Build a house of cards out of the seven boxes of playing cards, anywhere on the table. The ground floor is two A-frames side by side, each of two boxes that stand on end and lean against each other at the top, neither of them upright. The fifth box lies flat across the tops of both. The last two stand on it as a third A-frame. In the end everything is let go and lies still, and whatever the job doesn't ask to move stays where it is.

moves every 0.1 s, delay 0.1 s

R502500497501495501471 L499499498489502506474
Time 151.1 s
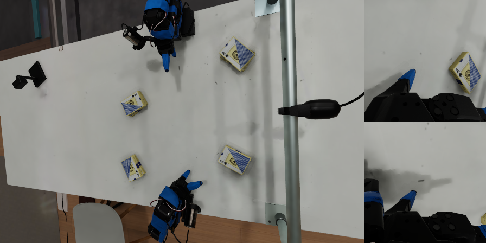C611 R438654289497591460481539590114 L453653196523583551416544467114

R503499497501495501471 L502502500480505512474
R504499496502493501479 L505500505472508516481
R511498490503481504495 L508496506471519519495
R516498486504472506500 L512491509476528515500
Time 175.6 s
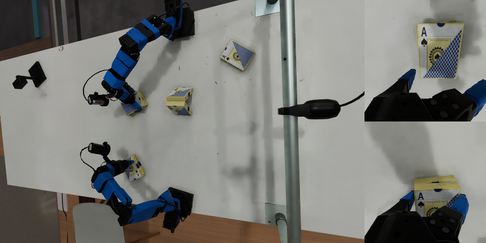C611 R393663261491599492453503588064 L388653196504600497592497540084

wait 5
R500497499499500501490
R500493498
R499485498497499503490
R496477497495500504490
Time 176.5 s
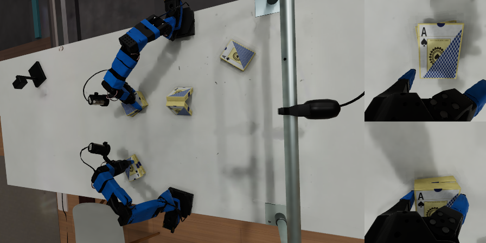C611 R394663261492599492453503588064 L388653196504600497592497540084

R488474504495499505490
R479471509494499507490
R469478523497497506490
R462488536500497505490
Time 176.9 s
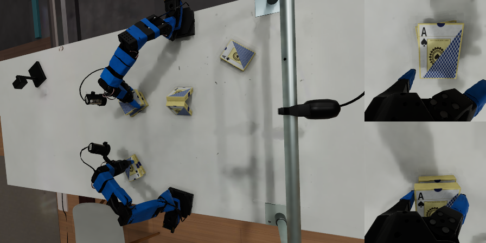C611 R393659264492599492448502586064 L388653196504600497592497540084

R464501543503497502490
R469510544504496499490
R476515536503498498490
R481515528502499499490
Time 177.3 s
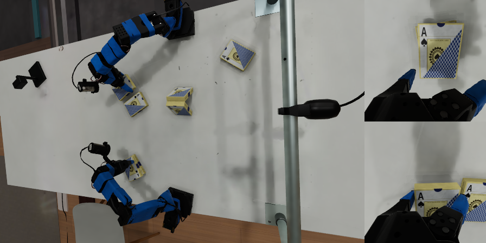C611 R382663280496600499442499581064 L388653196504600497592497540084

R486509516
R489506510499502502490
R492504507499502502490
R494503507
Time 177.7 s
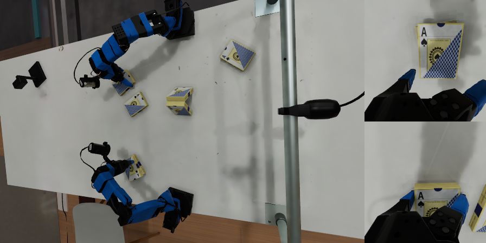C611 R379667284496600499439499579064 L388653196504600497592497540084

R494501507
R494500506
R494499506499502502515
R494499506499502501515
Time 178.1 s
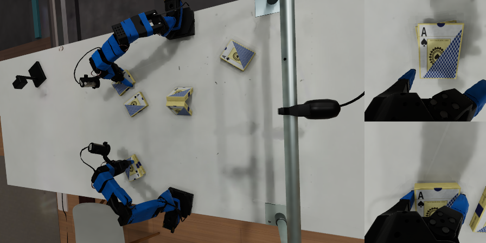C611 R379667284495600498439498579064 L388653196504600497592497540084

R494500506499502501514
R496500506
R497500504
R498500503
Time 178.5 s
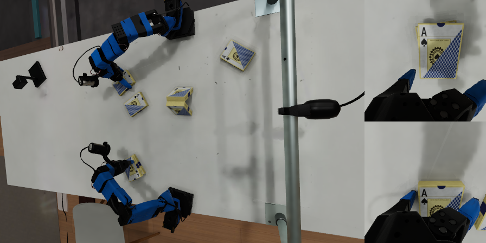C611 R377667285494600498441498580078 L388653196504600497592497540084

hold
hold
R499499501500501500507
R499498502500501500507
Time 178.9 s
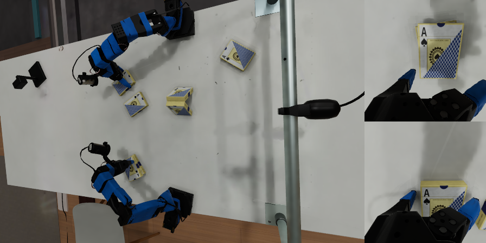C611 R377667285493600498441498581079 L388653196504600497592497540084

R497493504500502501505
R497489505499502501500
R497481502498504503500
R498476500498506504500
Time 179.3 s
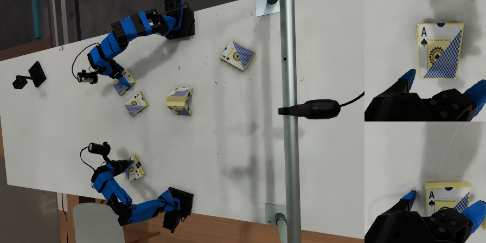C611 R377666287495600499443498582084 L388653196504600497592497540084

R498477496496518506500
R499482494494528505500
R500487491492537505500
R499490489490544505500
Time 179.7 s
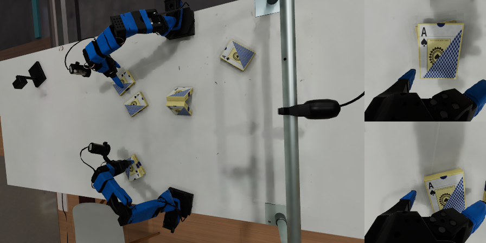C611 R376660287490599496470500595084 L388653196504600497592497540084

R502492489489545503500
R502492489487545503500
R502493489486546503500
R502493489485545501500
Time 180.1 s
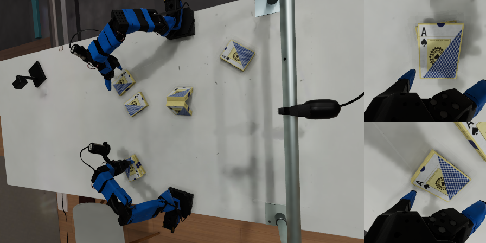C611 R376659283482598492537515592084 L388653196504600497592497540084

R503493490484544500500
R504493491483544500500
R505495492482544499500
R504496492481543498500
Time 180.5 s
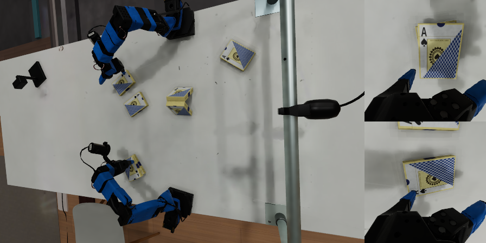C611 R376658279476596486585528544084 L388653196504600497592497540084

R505497491480542497500
R506498492479543496500
R507499492478542495500
R507498492477541495500
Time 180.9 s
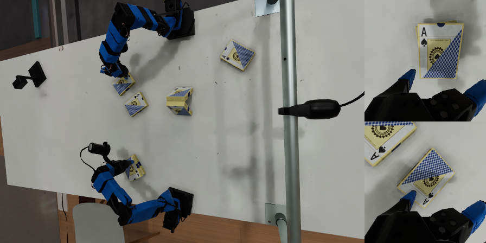C611 R377659277469593478594525475084 L388653196504600497592497540084

R508499491479537494500
R507498492480534494500
R505497493484524496500
R504496494489515498500
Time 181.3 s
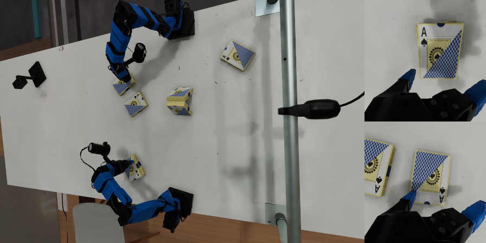C611 R379660276464589472568504427084 L388653196504600497592497540084

R502496495494508499500
R501495496497502501500
R500495496
R500495496
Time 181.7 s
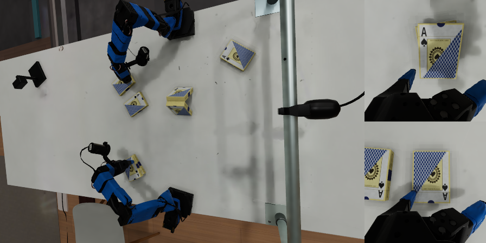C611 R379660276463588471561499421084 L388653196504600497592497540084

R500494496
R500495496
R500496497
R500498498
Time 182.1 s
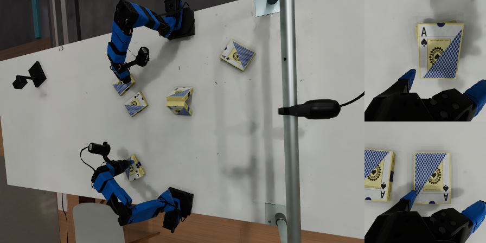C611 R379659275463588469561499421084 L388653196504600497592497540084

hold
hold
hold
R501497499
R503495497499499500500
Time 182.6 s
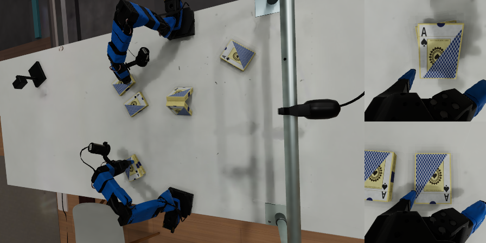C611 R379659274462587469561498421084 L388653196504600497592497540084

R504497496
R506500495
R505503497500499499500
R502505499
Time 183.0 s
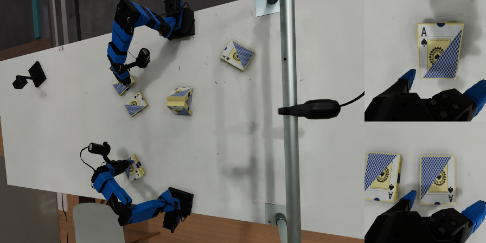C611 R380657273462586467562497422084 L388653196504600497592497540084

R501504500
R501503500
R501502500
hold
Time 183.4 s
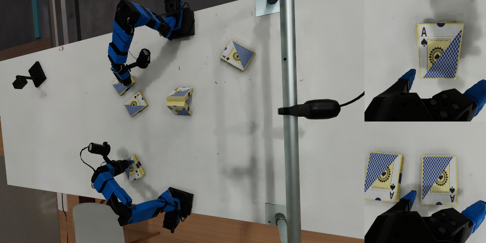C611 R381658272462586466562497422084 L388653196504600497592497540084

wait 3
R501503501 L500502499
R501505500 L500502500
R502508501501500498500 L499504500
R502510501 L499506500
R502512502501501498500 L500508500500499499500
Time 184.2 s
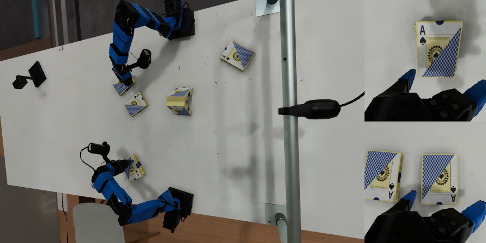C611 R381659272462586466562497422084 L387654197503600498592498540084

R502513503 L500509500
R500511504501501499500 L500509500
R498509505501502499500 L501509499500499500500
R498508506501503499500 L501509499
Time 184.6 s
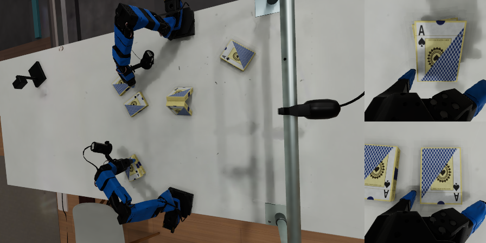C611 R381664273463587467562496421084 L387657197503600498592498540084

R499508506 L500508500
R498506506 L500505500
R499505505 L500505500
R501507506500502499500 L500505500500499500500
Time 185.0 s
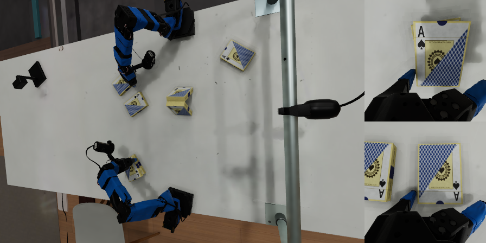C611 R381666273463587467561496421084 L387660197503600498592498540084

R502508506 L501505499
R504509506502501498500 L501504499
R504510507502501497500 L500504500
R504509507503501497500 L500503500
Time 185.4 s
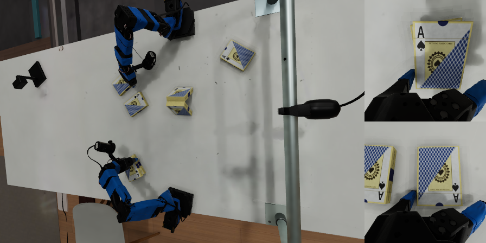C611 R380665273460585465560496420084 L387661197503600498591498541084

R504508507503501497500
R504508507503501496460 L500500500500499500460
R504508507503501496460 L500500500500499500460
R504508507503501496460 L500500500500499500460
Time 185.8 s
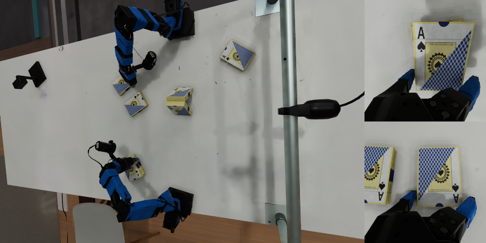C611 R380665273459584465560496420070 L386662197503600498591498541070

R505508506503501496460 L501501500500500500460
R505508505503500496460 L501501500500500500460
R504507505503500497460 L501501501500500500460
R504507504502500497490
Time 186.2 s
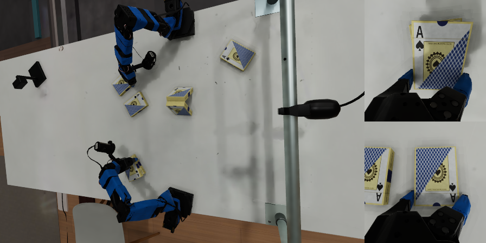C611 R380665274459584465559496420066 L386661196502600498591498542065

R504506503502500497490
R504505503
R503504503
R503504502
R503503502
R502503502
R502502501
R502502501
R501502502
R501502501
hold
R500497500500500500490 L500498500
R499494500499500501490 L499497500
R498485498498499503490 L499493500501500501490
R496477497497500504490 L497488502502500503490
R493468493497495508490 L497485502502500504490
R489459488497489513490 L495482504503500505490
R486451484499480519490 L495481504503500505490
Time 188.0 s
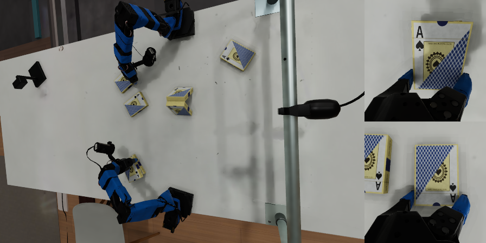C611 R384665277467590472561497421065 L387660196503600498590498543065

R484445481500473523490 L494480504504501506490
R482441478499470526490 L496479507505502508490
R483439477500468527490 L500480508505503508490
R486440478501468526490 L508482511506504509490
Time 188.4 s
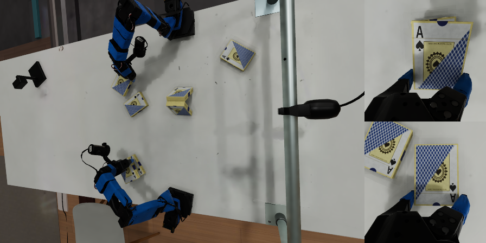C611 R385658276469591474585514450065 L385654197496600502590502543065

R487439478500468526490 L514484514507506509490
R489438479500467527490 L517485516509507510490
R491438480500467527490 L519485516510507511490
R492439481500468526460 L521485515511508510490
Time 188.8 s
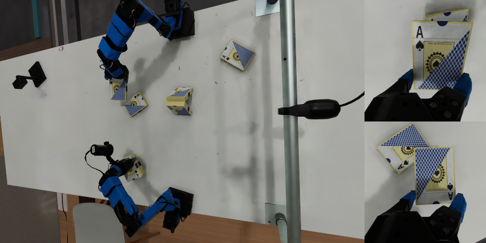C611 R385646271467590471594533497051 L392650202487599511593508537065

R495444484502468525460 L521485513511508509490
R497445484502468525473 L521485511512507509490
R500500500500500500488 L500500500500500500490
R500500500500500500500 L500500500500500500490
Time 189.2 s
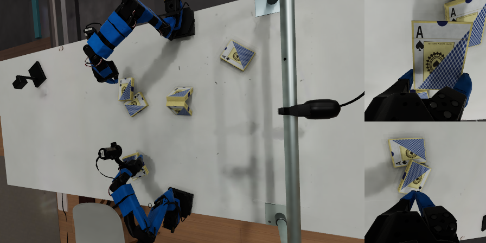C611 R386636268466589469582544537000 L400647206480595523595512530065

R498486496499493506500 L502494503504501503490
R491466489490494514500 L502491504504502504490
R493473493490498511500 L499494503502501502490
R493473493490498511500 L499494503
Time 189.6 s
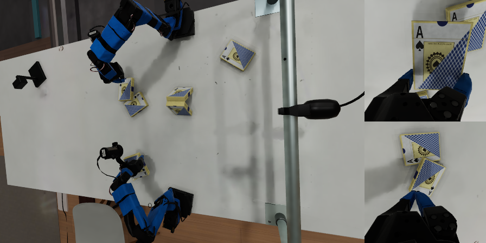C611 R387642270474594476585534541000 L401648205481596522594512531065

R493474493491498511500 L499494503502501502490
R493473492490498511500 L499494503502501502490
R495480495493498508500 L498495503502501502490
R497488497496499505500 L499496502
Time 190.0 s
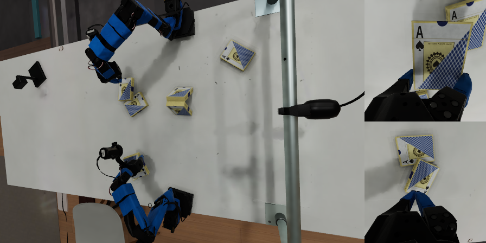C611 R386638269470591472582540540000 L401647205480595523594512531065

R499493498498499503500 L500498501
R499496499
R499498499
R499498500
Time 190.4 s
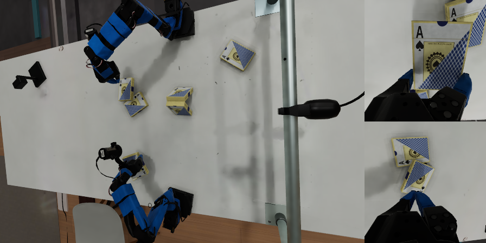C611 R386636268467589470581543540000 L401646206479595524594513531065

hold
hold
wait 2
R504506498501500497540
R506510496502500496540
